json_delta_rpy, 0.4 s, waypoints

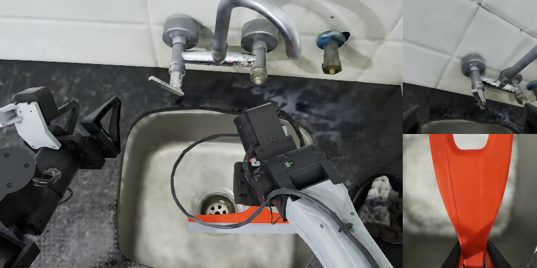R 233 -132 324, 21 5 -98, 5 -100 -4, 18. L 294 133 474, 95 -24 -22, -11 -87 48, 83. Camera 40 -47 1023, 38 3 -93, 7 -100 0

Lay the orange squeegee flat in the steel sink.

{"right": {"position": {"x": -12.8, "y": 57.9, "z": -136.7}, "rotation": {"roll": -2.5, "pitch": 13.0, "yaw": -3.2}, "grip": 0.00}, "left": {"position": {"x": 0.0, "y": 0.0, "z": -0.3}, "grip": 0.85}}
